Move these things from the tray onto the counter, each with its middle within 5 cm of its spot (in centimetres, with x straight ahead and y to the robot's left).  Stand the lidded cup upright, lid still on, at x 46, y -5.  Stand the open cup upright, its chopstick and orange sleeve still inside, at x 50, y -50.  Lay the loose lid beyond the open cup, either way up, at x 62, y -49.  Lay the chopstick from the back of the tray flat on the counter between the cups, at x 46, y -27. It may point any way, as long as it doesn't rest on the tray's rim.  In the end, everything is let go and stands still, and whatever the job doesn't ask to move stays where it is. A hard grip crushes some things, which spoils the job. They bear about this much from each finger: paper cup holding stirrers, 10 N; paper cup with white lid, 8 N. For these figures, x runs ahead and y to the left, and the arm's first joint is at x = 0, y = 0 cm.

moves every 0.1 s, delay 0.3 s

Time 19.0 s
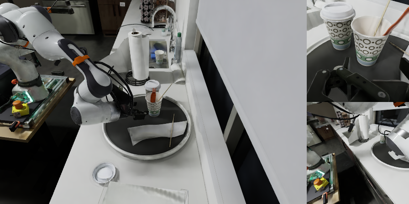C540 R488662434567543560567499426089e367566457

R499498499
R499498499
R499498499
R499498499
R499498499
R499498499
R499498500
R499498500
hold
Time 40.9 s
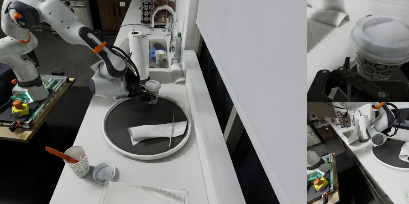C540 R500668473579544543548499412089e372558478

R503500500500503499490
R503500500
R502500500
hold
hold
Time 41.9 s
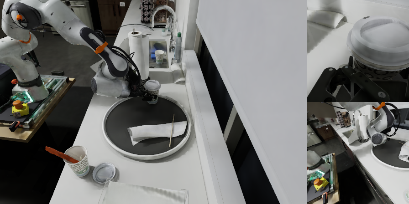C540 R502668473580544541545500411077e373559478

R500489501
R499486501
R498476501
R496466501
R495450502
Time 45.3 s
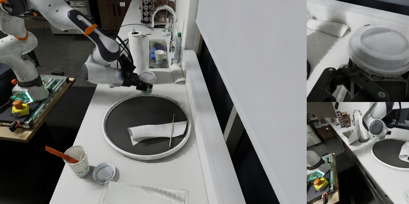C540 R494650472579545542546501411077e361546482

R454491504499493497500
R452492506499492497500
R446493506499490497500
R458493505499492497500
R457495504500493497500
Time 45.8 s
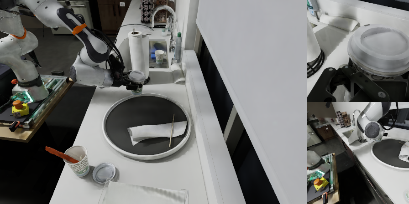C540 R480650472575545547552502415077e354541483

R455497505500494497500
R449500506499493497500
R460497504499495497500
R459498504499495496500
R457500504499495496500
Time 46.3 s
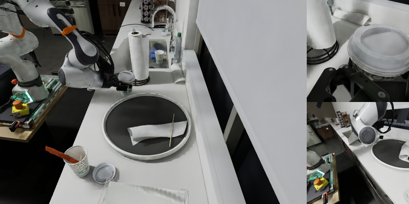C540 R465651473571546553559502419077e347538483

R451504504499495496500
R462501503499496496500
R461501503500496496500
R460502504499496496500
R454505504499496496500
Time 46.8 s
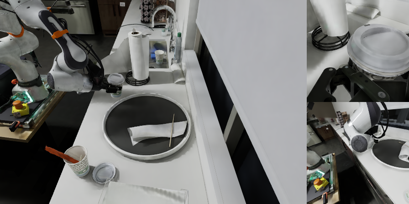C540 R450655474568546557563502422077e343536484

R465502503499497496500
R470507503499498496500
R475511502499498496500
R477515503499497496500
R480516501500497496500
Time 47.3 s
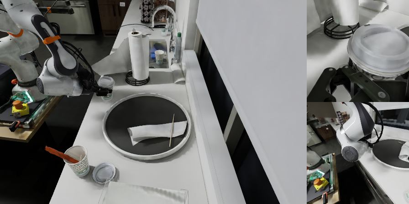C540 R437660474567546559565503424077e340535483

R486513500500498496500
R492512499500498496500
R497511499500499496500
R500509499500499496500
R501506498500499495500
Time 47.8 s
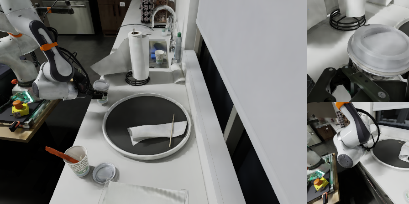C540 R430666475566546560566503425077e340535481

R503505497500500495500
R505505495500500495500
R506504495500501495500
R506503494500501495500
R506503495500501495500
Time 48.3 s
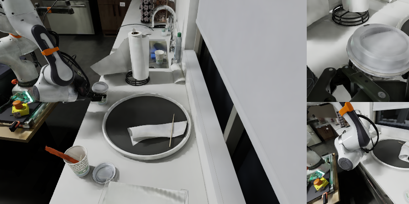C540 R428671476564546561567503426077e343537479

R507502494500501495500
R507500494500501495500
R507499494500501495512
R507498495499501494512
R507497495499501494510
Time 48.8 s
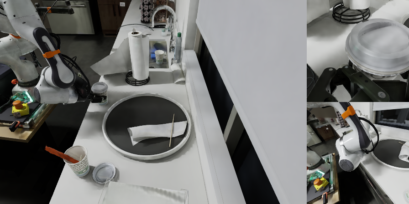C540 R427673476564547561568503427077e345538478

R506497495500502495500
R506497495500502495500
R505498496500501496500
R504499497
R503499499
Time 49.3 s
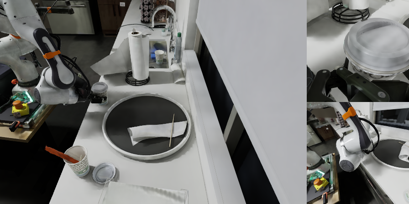C540 R428673476565546561568502426089e345538478

R502500501
R501500502
R500500502
hold
hold
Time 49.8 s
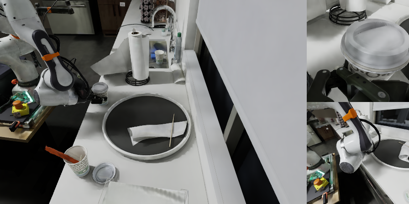C540 R429673475567544560567500426089e346539476

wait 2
R497500501
R494500502
R489499500
R484499498
R478497491
R472495485
R466488478
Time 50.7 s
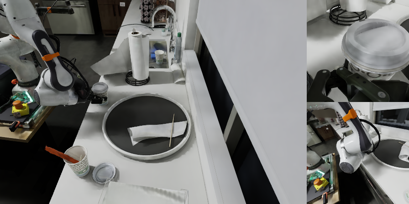C540 R429673475567543560567500426089e345539476

R462482474
R460478472
R469480482
R486475479494497502460
R501471475489495504460
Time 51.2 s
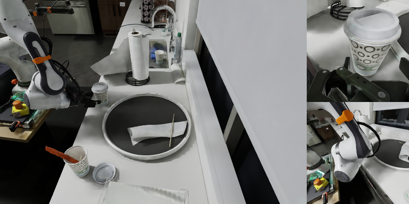C540 R420672466567544560567500425089e342538474

R519472478485494505460
R532476481483494506460
R540483489483494507460
R529491497488495506461
R530494497488496506471
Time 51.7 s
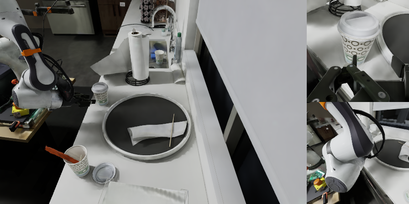C540 R419665456566549557569491428061e337536476

R531495494487496507482
R537494491485496507492
R530494493488497506500
R533495493488497506500
R535497491486497506500
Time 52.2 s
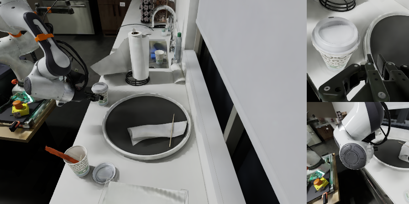C540 R433660454561560552573482434017e338535481

R541497488485496506500
R533499491488497505500
R535499491488497505500
R537499489486497506500
R544497488484497506500
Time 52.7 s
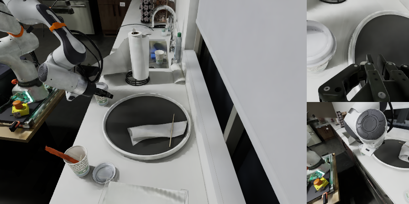C540 R446657452556570544577475442017e341535483

R536498491488498505500
R539499491488498504500
R540501489487498504500
R546501486485497505500
R538501490488498504500
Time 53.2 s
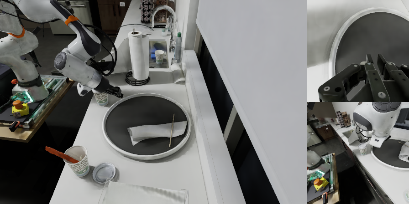C540 R459655449552578536581469450017e347538483

R541503490488499503500
R543505488487498503500
R548506486485498504500
R539505488488499503500
R541508488488499503500
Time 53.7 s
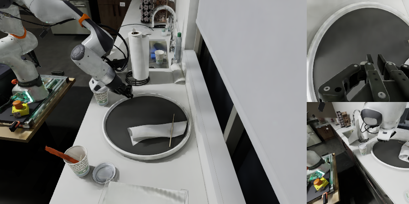C540 R471654447548583528584466458017e353541483

R543510487488499503500
R549511485486498503500
R540508488489499502500
R542511488489499502500
R544514487488499502500
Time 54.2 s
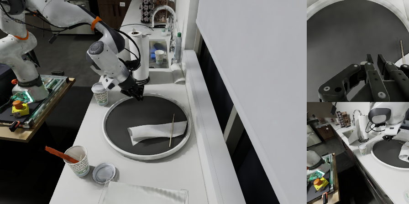C540 R485657445544588518587464466017e364548482

R549515486487499502500
R540512490489499501500
R541515491490499501500
R543516490489499501500
R546516489489498502500
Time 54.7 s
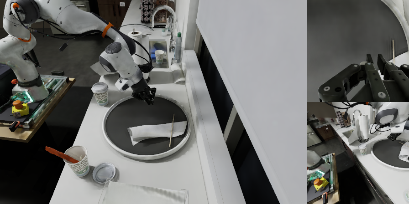C540 R499661441541590510589462473017e374558483

R539513491490499502500
R536513494491499502500
R531510495492499502500
R528508496492498502500
R525506497493498502500
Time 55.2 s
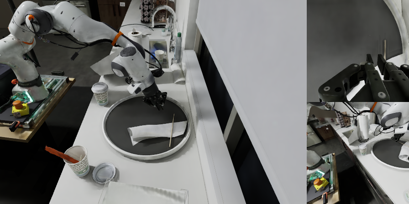C540 R511668438541591503589461478017e382570483

R522504498494499502500
R519502499494499502500
R517501500494499502500
R516501501494499502500
R515501502494500502500
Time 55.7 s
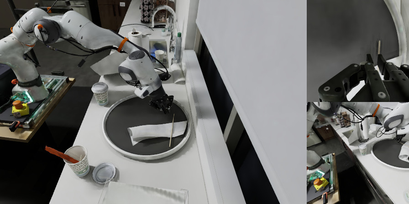C540 R519672436540591499590460482017e387581482

R514501502494500502500
R511500503495500502500
R508498503496500502500
R506497503496500502500
R505496503496500502500
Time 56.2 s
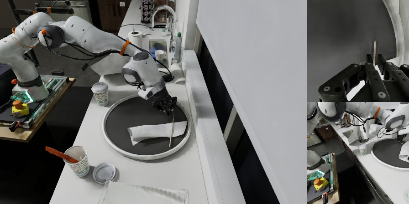C540 R522674436540592497590460483017e389587481

R504496504496500502500
R503496504496500502500
R503496504497500501500
R502498503
hold
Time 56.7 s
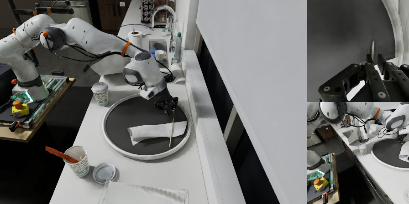C540 R524674435540592496590460484017e390589482

hold
R499501498
R499500499
hold
hold
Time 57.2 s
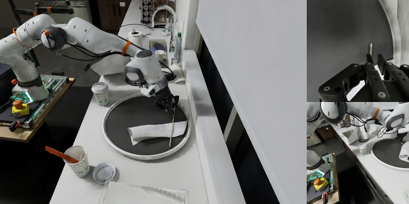C540 R524673436539592493591461485017e390590483

hold
R503505497
R506510493500500498500
R507514492
R509516494
R510514496
R510512498
R509509499
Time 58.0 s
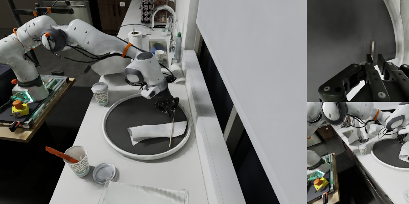C540 R525676435539592493591461485017e391592482

R508507500
R507505500501500499493
R506505500501500499493
R505505500501500499494
R504505499
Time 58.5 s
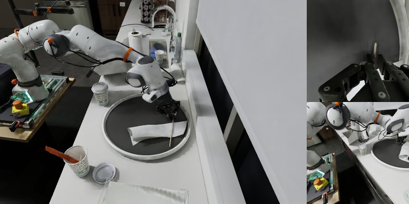C540 R527680434539592492590460485016e392598481

R502504500
R501504500
R501504500501500500491
R501504500501500500491
R501504500501500500494
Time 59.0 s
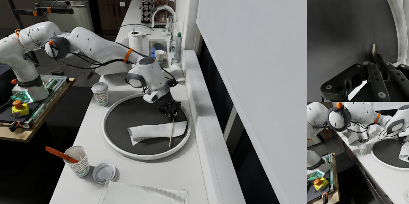C540 R528680434540591492590459485010e392600480

R501503501
R500503501
R499503502
R499503502
R499503502
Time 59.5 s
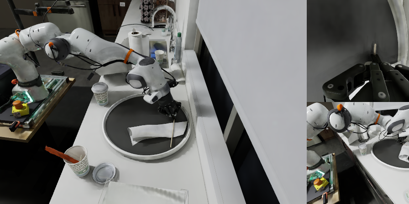C540 R528681433540591493590459485003e392601480

R499503502
R499503501
R498497501
R496492501
R494481502
R491471502
R487452503
R483436504
R483443504
R483459504
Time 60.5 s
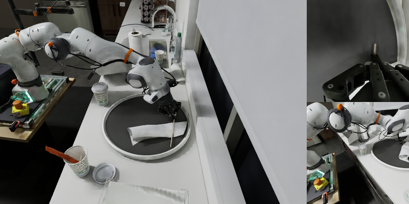C540 R528679434540591493590459484003e392600480

R484476502
R486487500
R489490499
R491488499
R492488498
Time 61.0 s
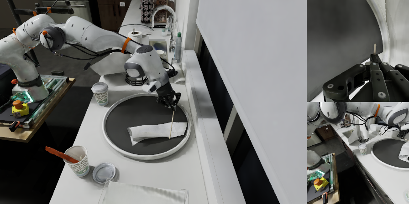C540 R526667435541591494590459483003e390589482

R493492498
R493499498
R496505498
R499506498
R502505499
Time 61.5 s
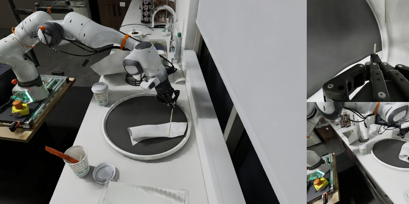C540 R525663435540591493590459485003e389585483

R503502500
R504500500
R504500500
R503500499
R503500499
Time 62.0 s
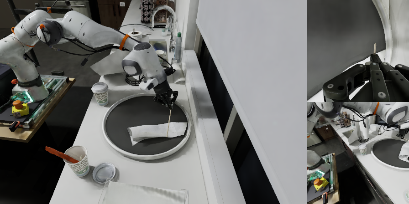C540 R523664435539592493590460485003e388583483

R503500500
R503500500
R503500500
R503501500
R503501499
R502502499
R501502499
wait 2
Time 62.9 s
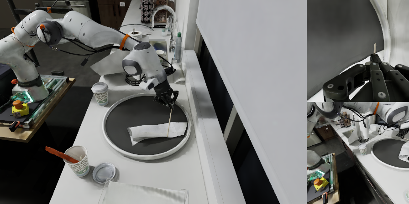C540 R524664435540591493590459484003e389583483

hold
hold
hold
hold
hold
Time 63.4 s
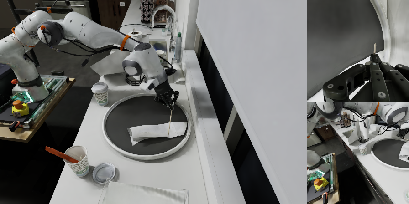C540 R524664435540591493590459485003e389584483

R484497501501499501498
R469494501501498501498
R455492502501497502498
R458490505
R451488509501498502498
R447488512501497502498
R441490514501497502498
R450492516501497501498
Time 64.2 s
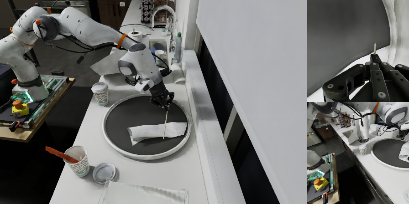C540 R517664432540592493591460487003e386577483

R448492517502497501498
R445493517502497501498
R441493516501497501498
R451493515
R450494516501497501498
